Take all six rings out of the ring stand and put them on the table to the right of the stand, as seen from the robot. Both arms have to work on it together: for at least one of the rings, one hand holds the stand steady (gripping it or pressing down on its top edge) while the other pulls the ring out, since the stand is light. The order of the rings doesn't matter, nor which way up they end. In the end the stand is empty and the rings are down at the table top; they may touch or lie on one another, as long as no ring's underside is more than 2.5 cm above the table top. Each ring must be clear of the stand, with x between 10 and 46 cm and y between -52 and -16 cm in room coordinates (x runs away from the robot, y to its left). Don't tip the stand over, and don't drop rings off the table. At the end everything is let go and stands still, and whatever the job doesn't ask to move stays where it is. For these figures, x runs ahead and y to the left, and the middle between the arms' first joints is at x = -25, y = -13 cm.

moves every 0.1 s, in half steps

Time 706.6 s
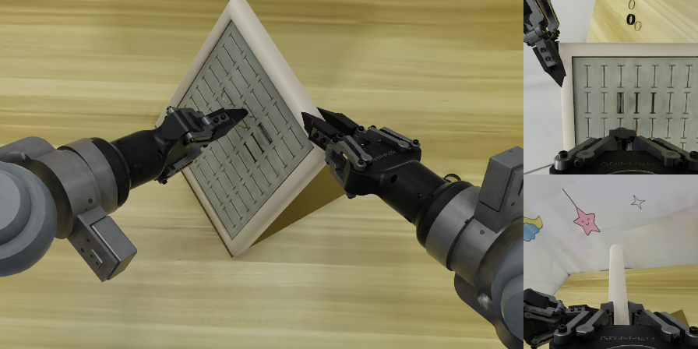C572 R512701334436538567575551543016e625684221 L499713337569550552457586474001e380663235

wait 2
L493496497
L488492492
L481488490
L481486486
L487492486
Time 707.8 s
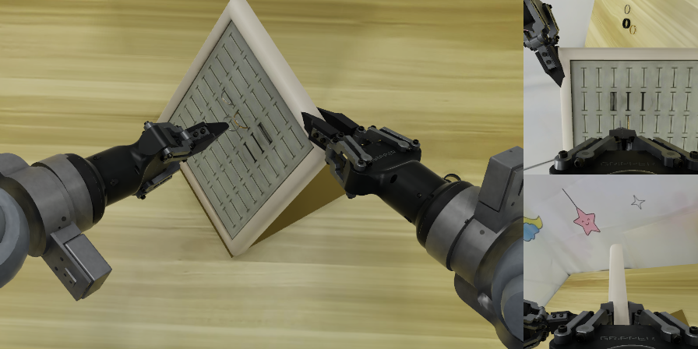C572 R512701334436538567575551543016e625684221 L494712333569550552457586474001e375654233

L497500495
hold
hold
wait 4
L506494470498500502500
L510490443
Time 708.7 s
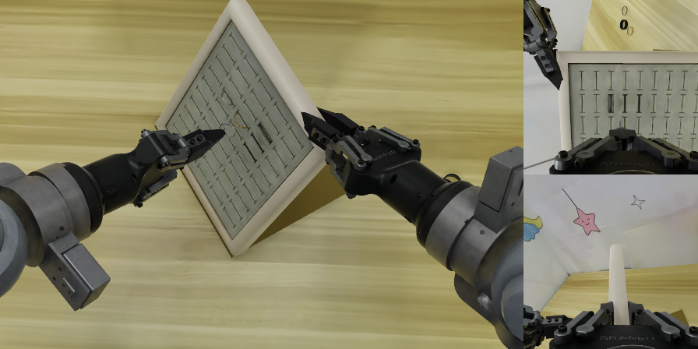C572 R512701334436538567575551543016e625684221 L493711329568551553456586473001e374651232

L516490448498504502500
L518496449
L521496443496500503500
L529496424494502501500
L541502432496504503500
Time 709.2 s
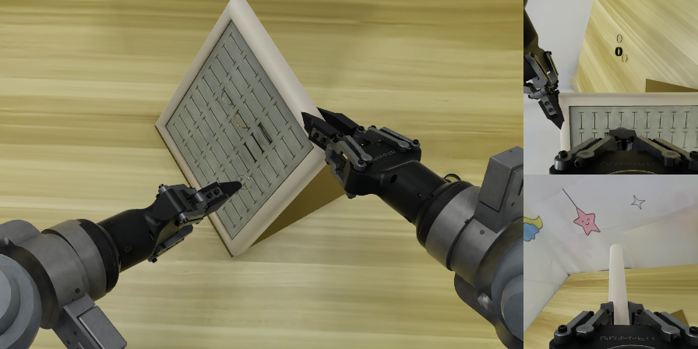C572 R512701334436538567575551543016e625684221 L498710314567554550453584472001e373646230

L551512440e521562475
L554510448496500501500
L558518465
L567524480498502500500
L565530488496502501500
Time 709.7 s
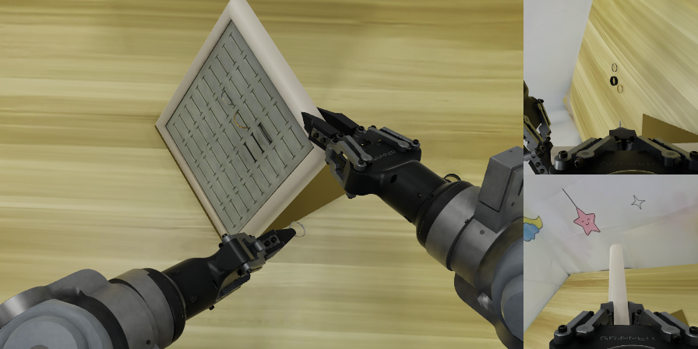C572 R512701334436538567575551543016e625684221 L513715305567557548452582470001e382666225

L561536499
L561538508496502503500
L559544510495502505500
L561540516
L559544518496500503500
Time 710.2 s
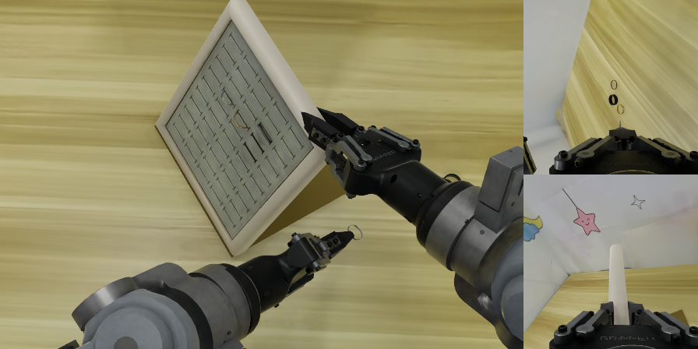C572 R512701334436538567575551543016e625684221 L529724307566559546450581468001e398686229

L556546521
L554544525496502503500
L552548526495502505500
L553546530e568540522
L553548528497500505500e566536521
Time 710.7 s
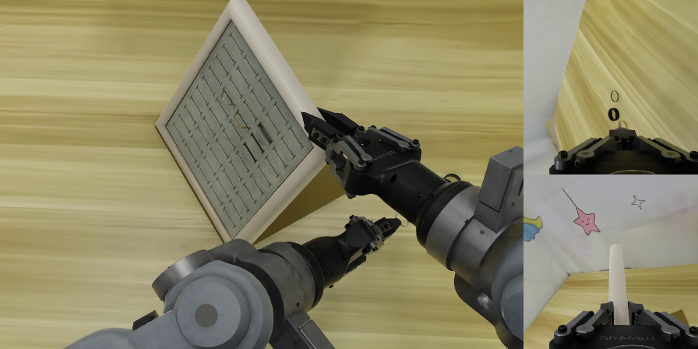C572 R512701334436538567575551543016e625684221 L543734313565562544448579466001e414697235

L547550529497500505500
L543542528499502504500
L528532519
L524526515
L522524516
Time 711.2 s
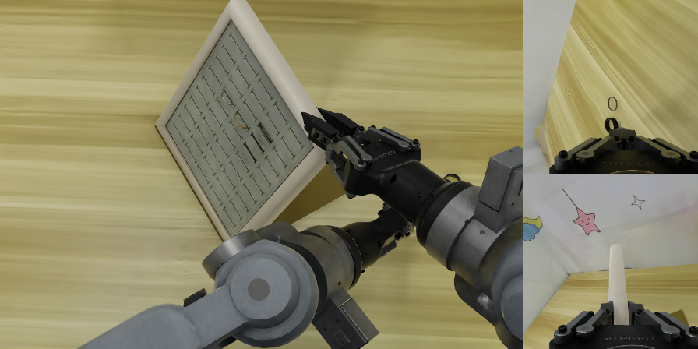C572 R512701334436538567575551543016e625684221 L551743318564564543447577466001e424701240

L521522514
L517518511
L512514508
L509510506
L509510506
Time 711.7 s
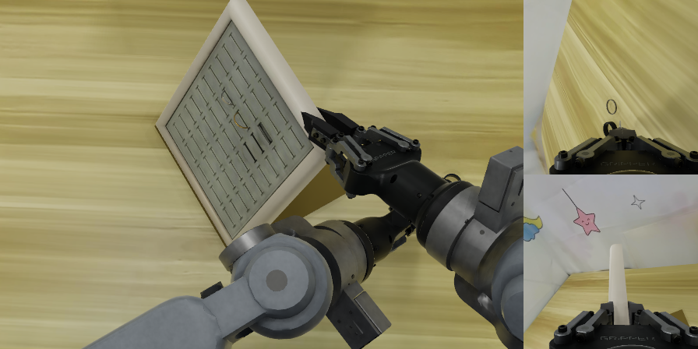C572 R512701334436538567575551543016e625684221 L554746320564564543446577465001e428702241

L509510506
L509510506
L509510506
L509506504
L505504503498500500516
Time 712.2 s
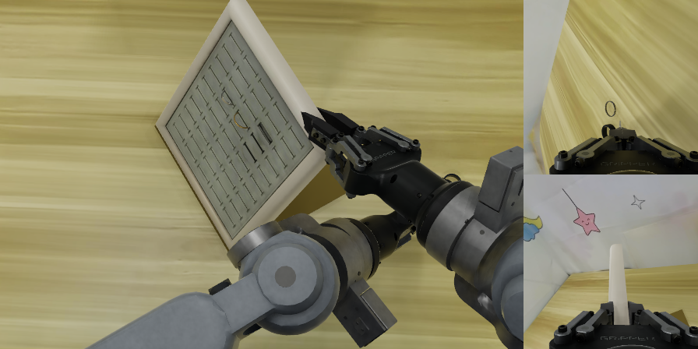C572 R512701334436538567575551543016e625684221 L556748321564564543446577465002e430703242

L502500502500500500516e499498513
L502500502500500500512e496498511
hold
hold
hold
hold
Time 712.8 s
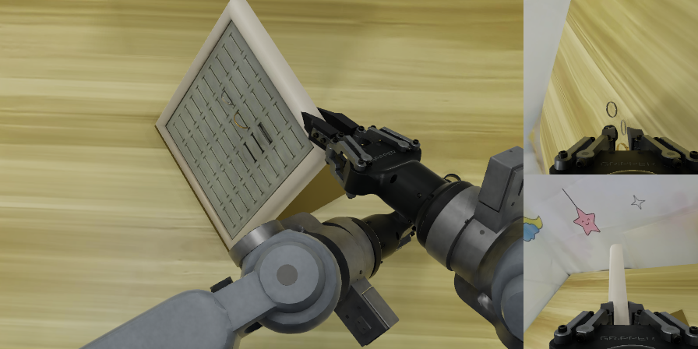C572 R512701334436538567575551543016e625684221 L556748322564564543447577465015e429702243

hold
hold
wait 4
L488496492
L479492486
L464474475502500500500
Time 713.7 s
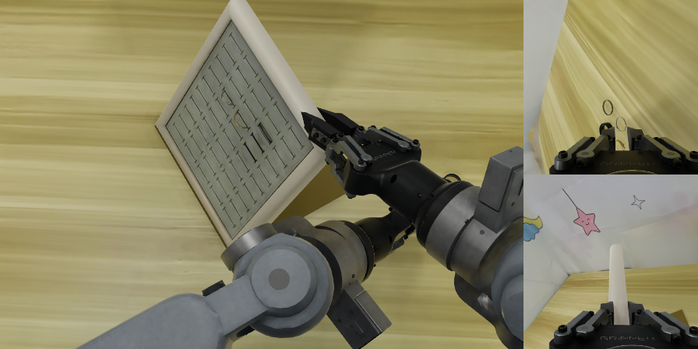C572 R512701334436538567575551543016e625684221 L553747320564564543446577465015e426701242

L457454470504500497500
L441438463505500495500
L430432458505500495500
L423430457505500495500
L424428461505500493500
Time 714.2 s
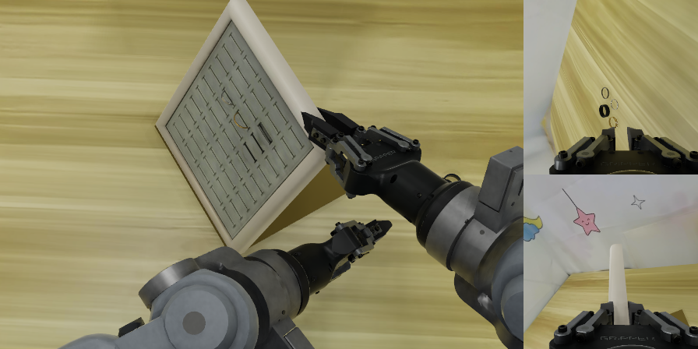C572 R512701334436538567575551543016e625684221 L536734311565561545448579467015e407692233

L421432465505498493500
L418432470505498495500
L426442481
L437450493504500497500
L442458496505500497500
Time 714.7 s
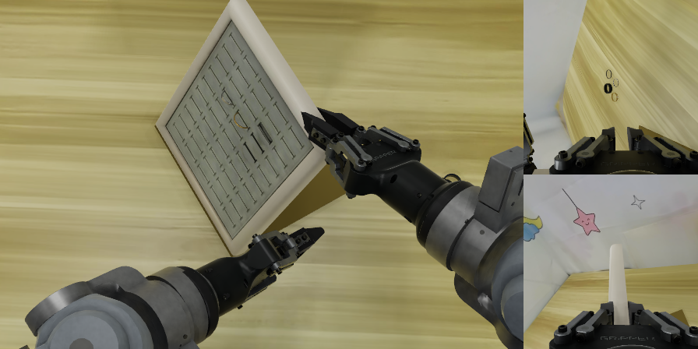C572 R512701334436538567575551543016e625684221 L516721306566558548451582469015e386672227

L440464508
L441468523504500497500e454424495
L443470530e461424498
L451482539504500497500
L458488554
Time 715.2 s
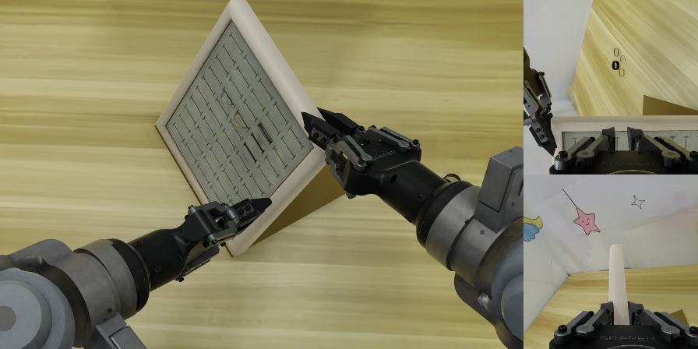C572 R512701334436538567575551543016e625684221 L503714313568554549454584471015e376655227

L457498558502498500500
L464500563504498499500
L475504556
L482504549504498497500
L486504540
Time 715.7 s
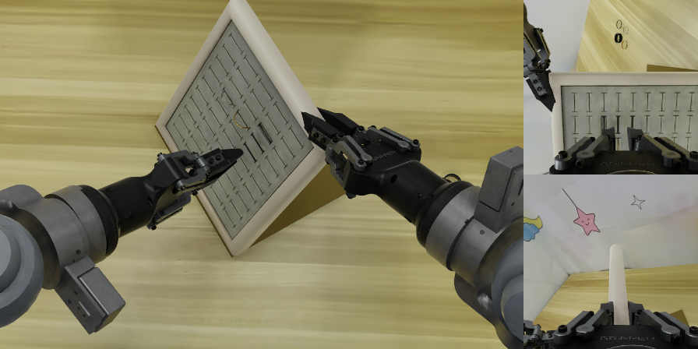C572 R512701334436538567575551543016e625684221 L496714326568552551455585473015e376655230

L491504526
L494502522
L495502517
L495504517502500500500
L497502513
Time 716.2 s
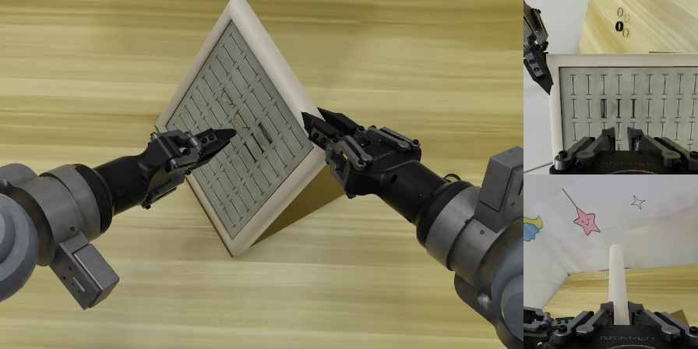C572 R512701334436538567575551543016e625684221 L494715331568552552455585473015e377657231

L498502511
L499500513502500498500
L499502513
L498502511
L501500506
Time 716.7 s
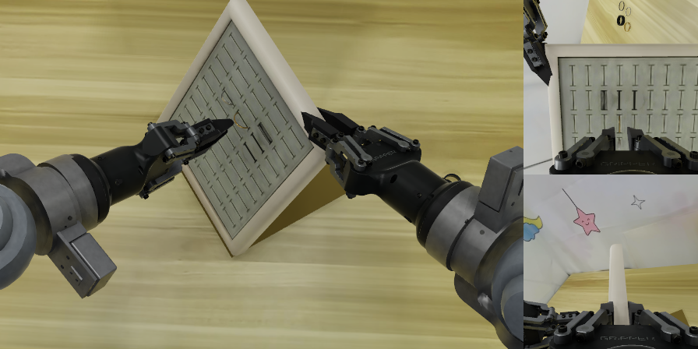C572 R512701334436538567575551543016e625684221 L494715334568551552456586474015e378659232

hold
hold
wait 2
L507504505
L514510509
L512510510
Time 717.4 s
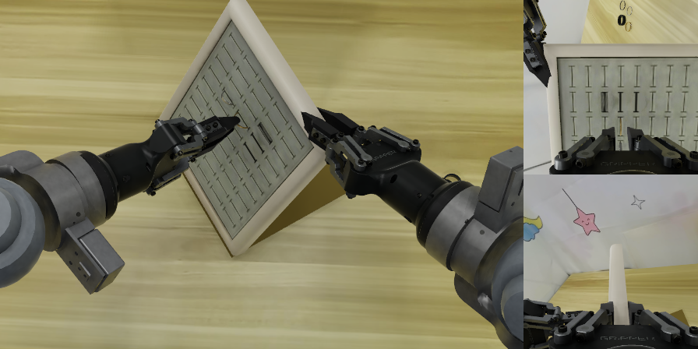C572 R512701334436538567575551543016e625684221 L496716335569551552456586474015e379662232

L510508508
L503504505502500500485
L502502500500500500485
L500502498500500500492
hold
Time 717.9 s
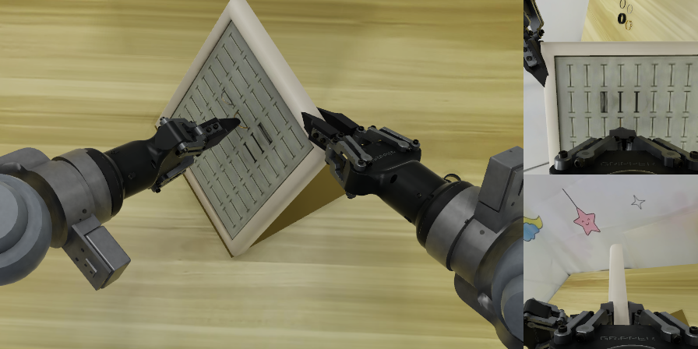C572 R512701334436538566574551543016e625684221 L497717336569550552457586474000e380663233

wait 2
L495496495
L488492492
L481488490
L480486490
L485492489
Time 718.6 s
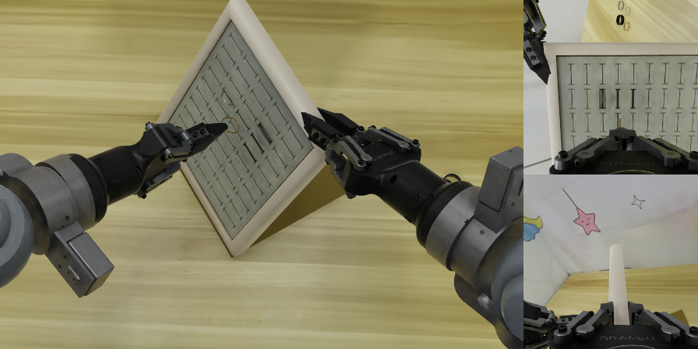C572 R512701334436538566574551543016e625684221 L493715334569551552456586474000e377658231

L494496489
L495500487
L496500489
L494500489
L496498493
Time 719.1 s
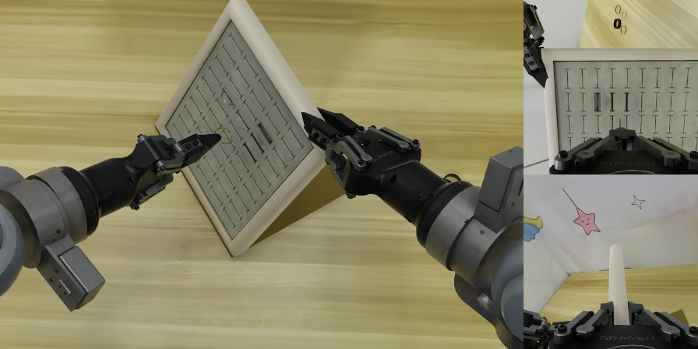C572 R512701334436538566574551543016e625684221 L491716331569551552456586474000e375653230

hold
hold
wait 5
L506494472498500500500
L510486443496500503500
L515486446
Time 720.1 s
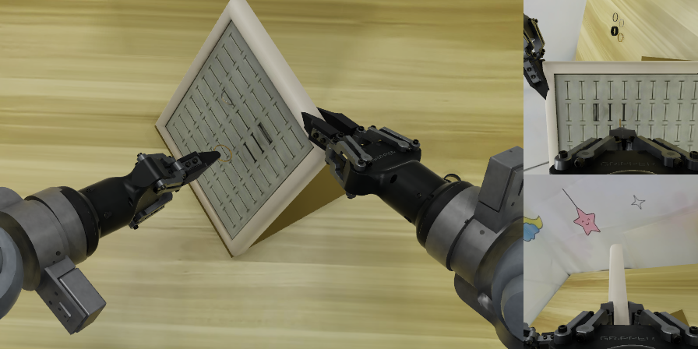C572 R512701334436538567574551543016e625684221 L492714325568552552456585473001e373648229

L523488446498502500500
L526494439496500503500
L536492427
L526494450
L534506458496500501500
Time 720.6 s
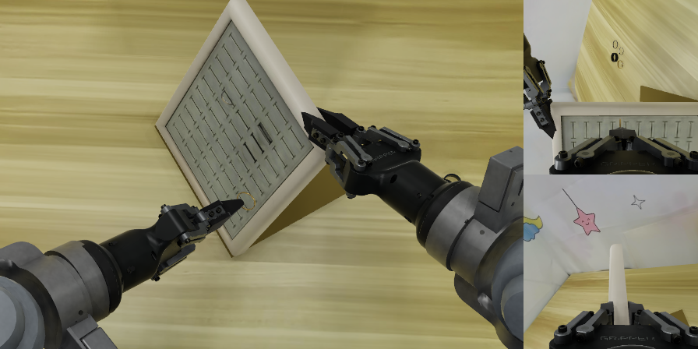C572 R512701334436538567574551543016e625684221 L498713312567554551454584471001e373646227

L545518460
L561514450496500499500
L539508469
L542514487498500500500
L553530497498500502500
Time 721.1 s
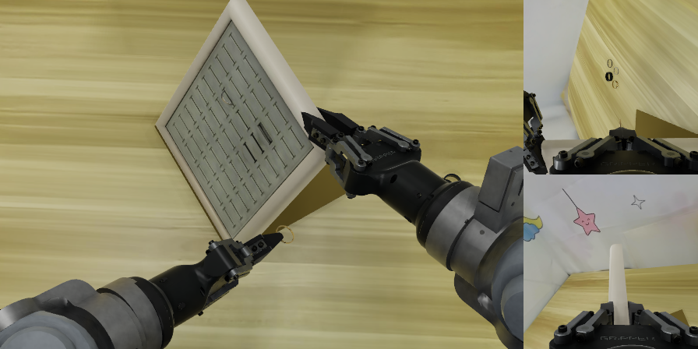C572 R512701334436538567574551543016e625684221 L510717304566556550453583469000e380663223

L566536494496500501500
L542526497e546564494
L540528506496500501500e549560500
L548538516
L559542520496500503500
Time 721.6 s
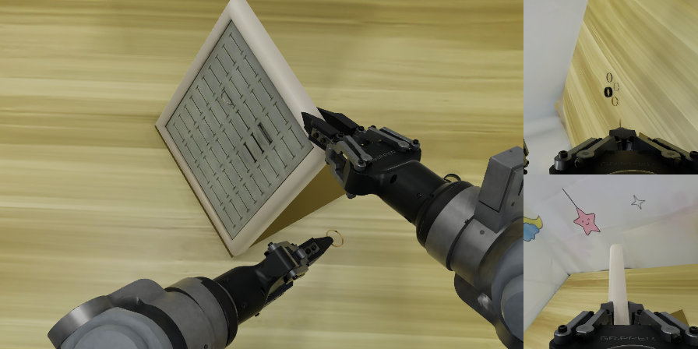C572 R512701334436538567574551543016e625684221 L523725306565558549452582467000e394681223

L537532513
L539530518
L546540525497500505500
L553546528
L535530521
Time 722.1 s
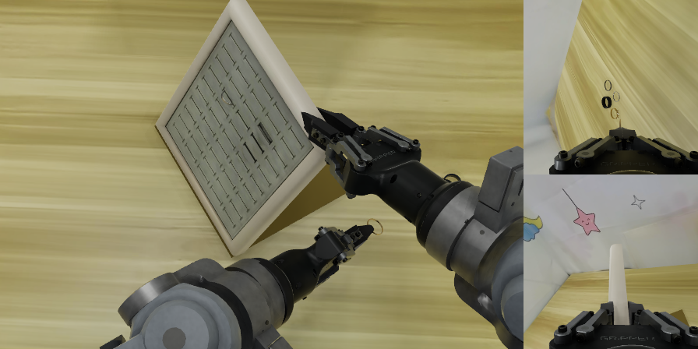C572 R512701334436538567574551543016e625684221 L534733311564560548451580466000e408693228

L533536522496500503500
L543540530
L545542531496500503500
L532536524
L525528519499500504500
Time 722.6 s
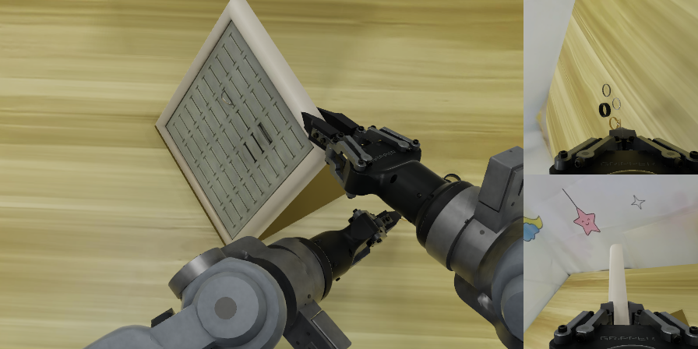C572 R512701334436538567574551543016e625684221 L543741317563562547450578463000e419699233

L522526518
L522522516498500502500
L515520513
L512516510498502502500
L509512506
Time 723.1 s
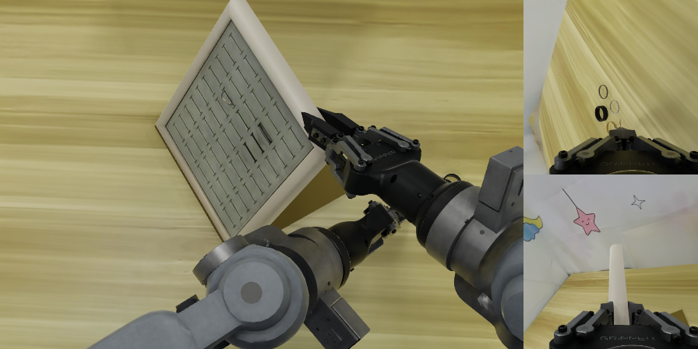C572 R512701334436538567574551543016e625684221 L547745320562564547448577463000e424701236

L509508506
L511510504
L509512506
L510510508
L508508507
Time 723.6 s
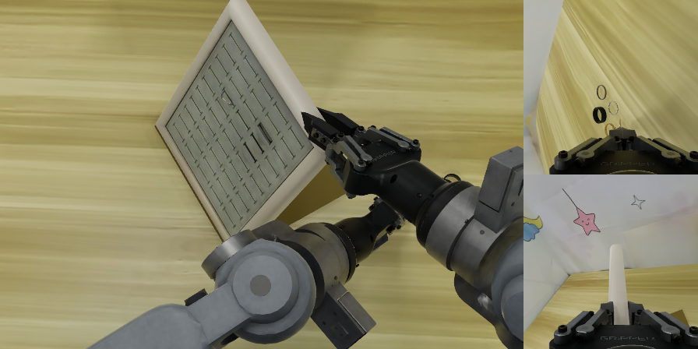C572 R512701334436538567574551543016e625684221 L549748322561564546448577462001e426702237

L507504503500500500516
L504502501500500500516
L504500499500500500513
hold
hold
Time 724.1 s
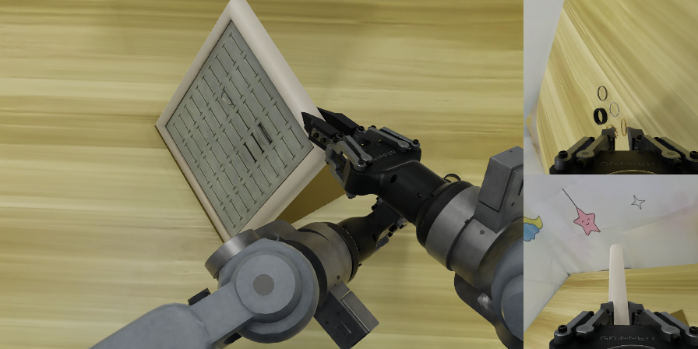C572 R512701334436538567574551543016e625684221 L549748322562564546448577462015e426702237

hold
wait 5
L489496494
L479492486
L464474473502500500500
L458456466504500497500
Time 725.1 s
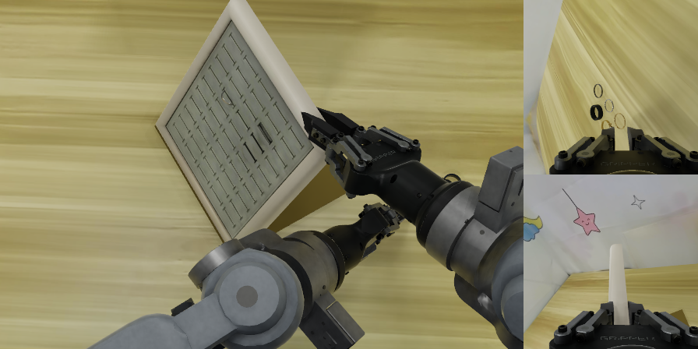C572 R512701334436538567575551543016e625684221 L544745318561564547448577463015e420699234

L442440459505500495500
L431432453505500495500
L423430453505500495500
L423426455505500495500
L417430464505500497500
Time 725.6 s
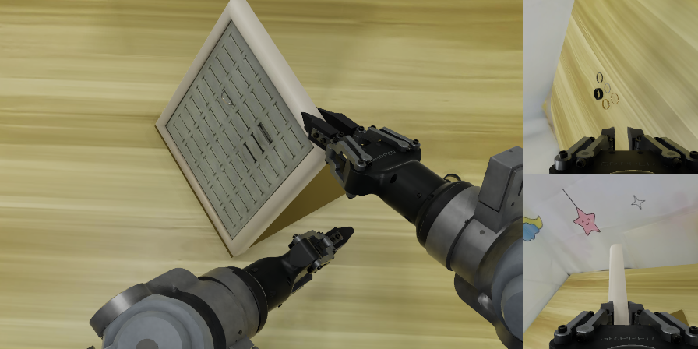C572 R512701334436538567575551543016e625684221 L525730308563560550450580466015e399686225

L417430473505502495500
L424444489
L435456503504500497500e440418486
L440462508505500497500e447418491
L444472524
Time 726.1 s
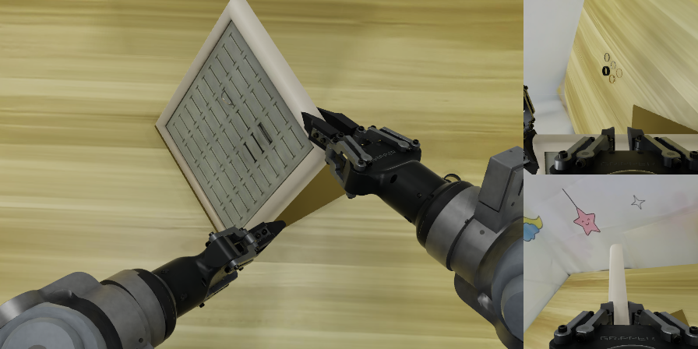C572 R512701334436538567575551543016e625684221 L506719308564557551453582468015e381664221

L449478539504502499500
L449480550
L455494557502500500500
L465496565504500499500
L468498570504498499500
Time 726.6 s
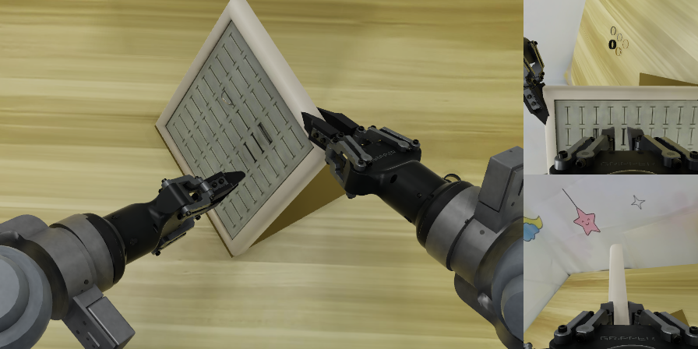C572 R512701334436538567575551543016e625684221 L496715321566554552454584471015e376655225

L478498543
L484500540502500500500
L489500543502502498500
L482502553e512526508
L488502539502498498500e511524504
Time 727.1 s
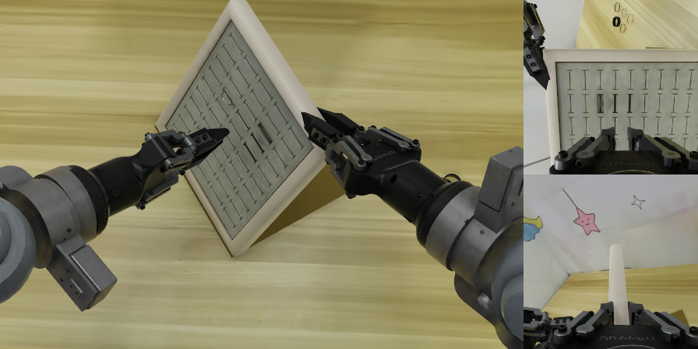C572 R512701334436538567575551543016e625684221 L492715332566553553455585472015e378659228

L491500526
L494500520502500500500
L496500519
L496502519
L497502515502500498500
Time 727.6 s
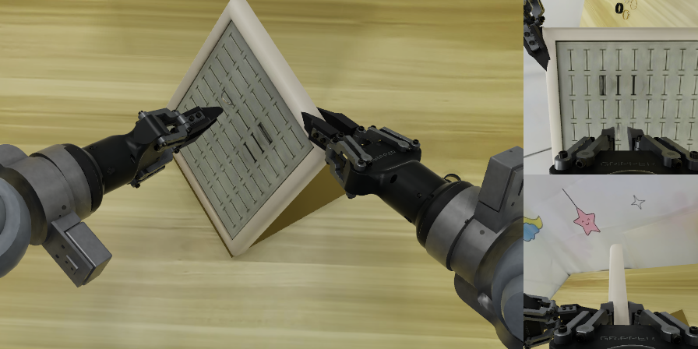C572 R512701334436538567575551543016e625684221 L491715338566551555456586473015e379662230

L498500511
L498502511
L499500513
L498502511
L499500504
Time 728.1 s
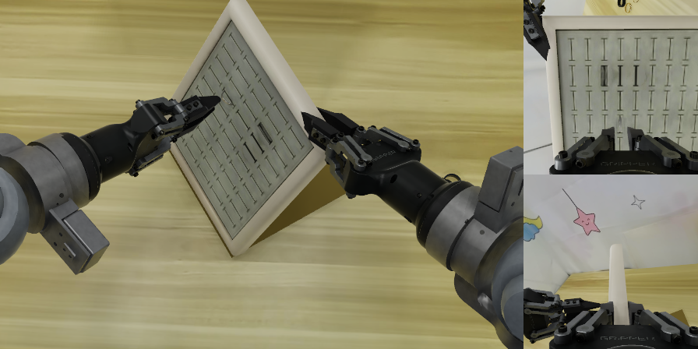C572 R512701334436538567575551543016e625684221 L490715341566551555456586474015e380664231

hold
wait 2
L507506503
L514510509
L515510511
L510508508
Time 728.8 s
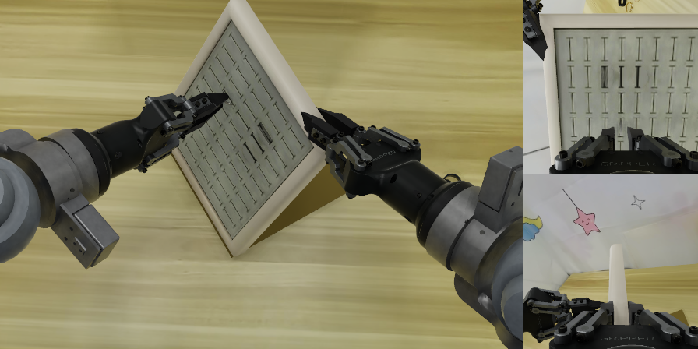C572 R512701334436538567575551543016e625684221 L492717342567551555456586474015e382667232

L503504504502500500484
L500502502502500500484
L500502500500500500492
hold
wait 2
L493496495
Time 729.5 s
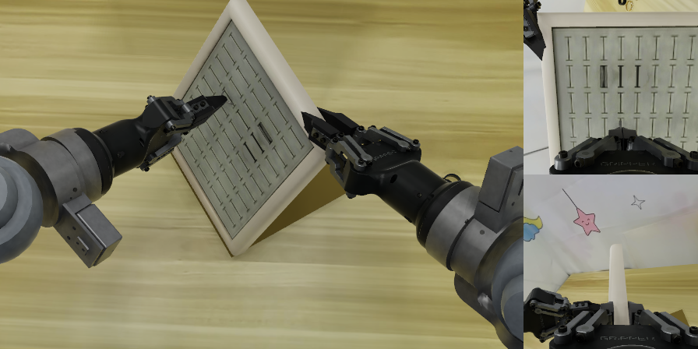C572 R511701334436538566574551543016e625684221 L493717343567550555457586474002e382667232

L488492492
L481488490
L481486488
L487492486
L495496487
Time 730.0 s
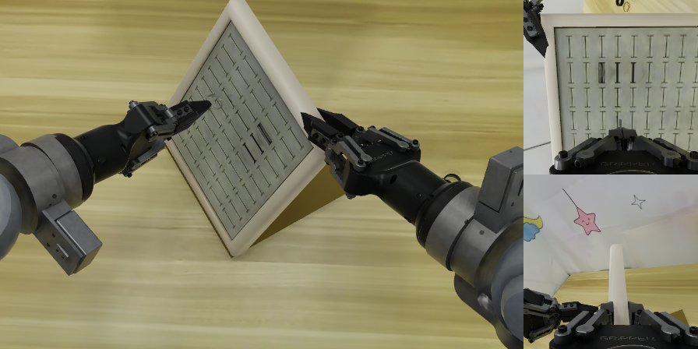C572 R511701334436538566574551543016e625684221 L489716340566551555456586474002e379661230

L497500486
L496498489
L494498489
L496498493
L499498496
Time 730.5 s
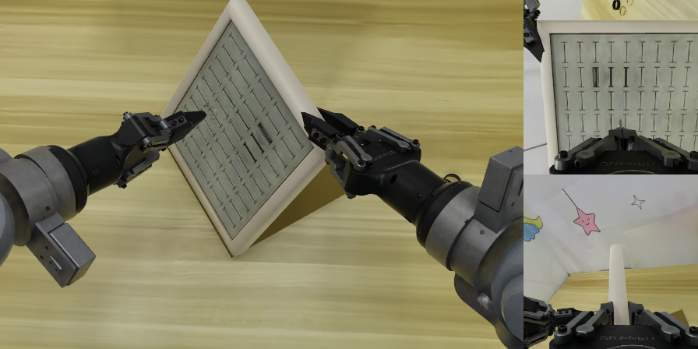C572 R512701334436538567574551543016e625684221 L487716338566551555456586474002e378659229

L502496498
L502496500
L502496500
L502496500
L502496500
hold
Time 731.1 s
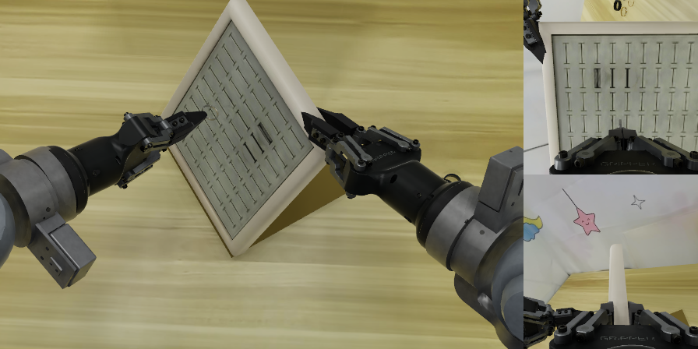C572 R512701334436538567574551543016e625684221 L488716338567550555456586474002e377658228

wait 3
L502498471498500500499
L506494440496498503499
L510494449
L519492447498502500499
L516496441496500501499
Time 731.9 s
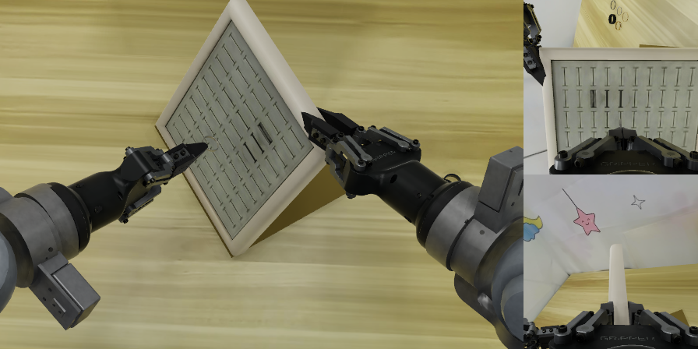C572 R512701334436538567574551543016e625684221 L489715326565553555455585471002e374651225

L525496425494500501499
L531498432
L540502430496500501499
L541506432
L551510442494500501499
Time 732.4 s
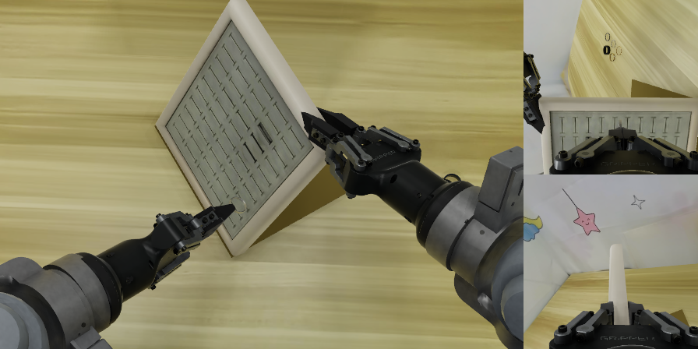C572 R512701334436538567574551543016e625684221 L496716310563556554453583469002e375651220

L557518451494500501499
L561512461496498499499
L562522475e555590478
L567526490496500499499
L564534495494500501499
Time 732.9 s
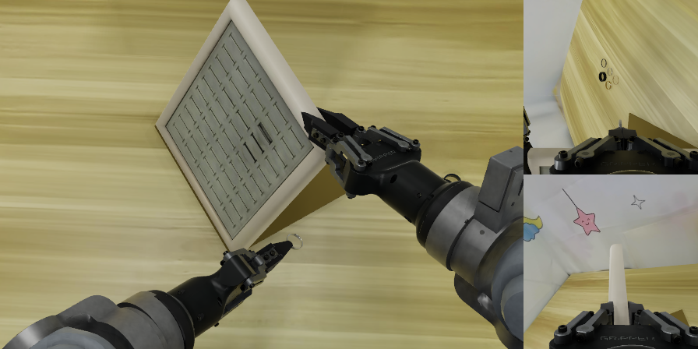C572 R512701334436538567574551543016e625684221 L512722303562558553453581465002e387672216

L561538508
L561540516496498503499
L556542521495498503499
L555542527
L550546534496498503499
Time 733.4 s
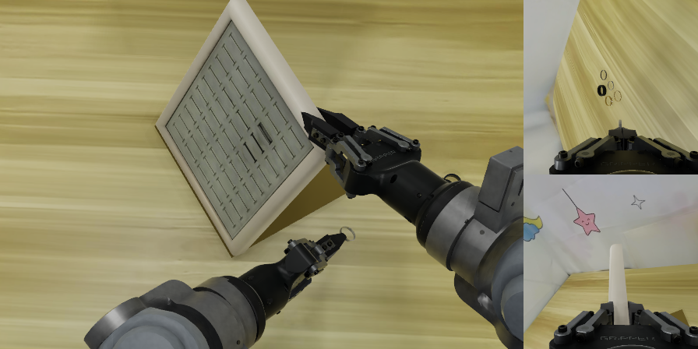C572 R512701334436538567575551543016e625684221 L527731308560561552453580462002e404689220

L546548533495498505499
L547544537
L541544540496500503499
L536544535
L525532523496500503499
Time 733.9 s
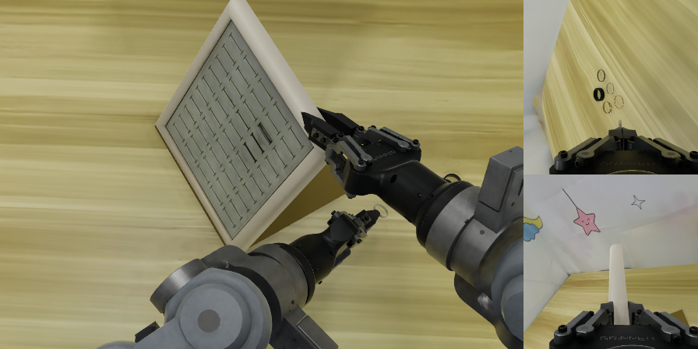C572 R512701334436538567575551543016e625684221 L537740317559563551451578460002e417698228

L520528518
L518522519
L518522517
L515518513
L512514510
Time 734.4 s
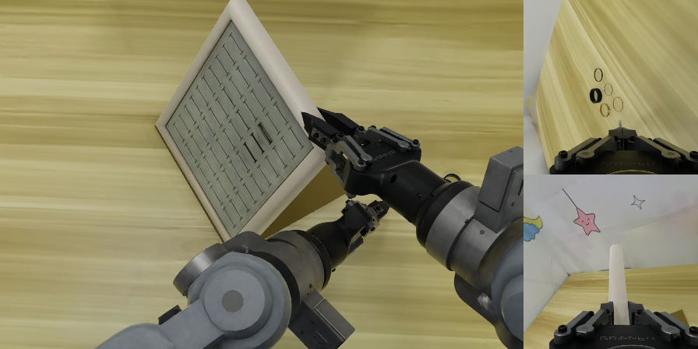C572 R512701334436538567575551543016e625684221 L540745321558564550451577459002e422701231

L509510506
L509510506
L509510506
L509510506
L509510506
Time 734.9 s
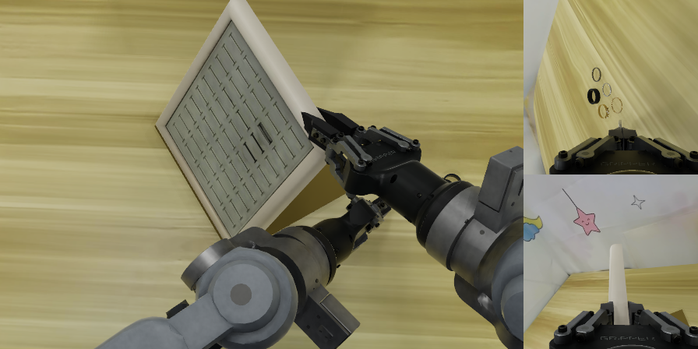C572 R512701334436538567575551543016e625684221 L542747323558564550451577459002e424701232

L507508505
L504504501500500500515
L504500499500500500515
L504500499500500500512
L504500499
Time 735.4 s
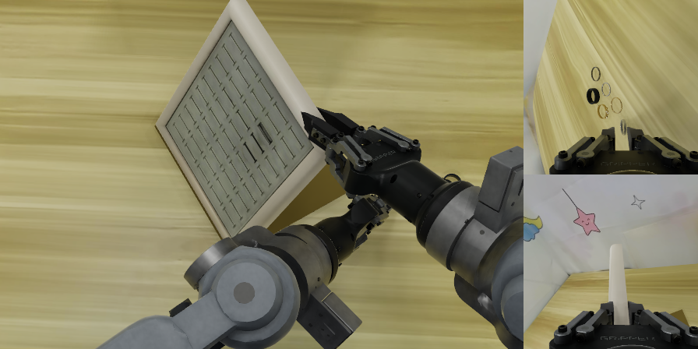C572 R512701334436538567575551543016e625684221 L542748323558564550451577459015e424702232

L504500499
hold
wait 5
R500498500500500500540 L490496492
R502498498500500500540 L480492484
R508496490500500500540 L472478473
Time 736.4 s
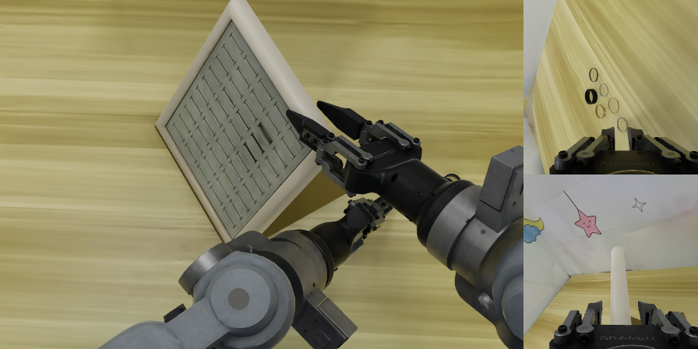C572 R512699334436537567574551543047e626684220 L540747321558564550451577459015e422701231

R515498483500500500540 L470464472
R525494472500500498540e537460482 L470450472500500498540
R530492467498500498537e540452477 L472448473500500498540
R523496473498498498521 L482460481502500498540
R519496475498500498509 L487470484502500500540
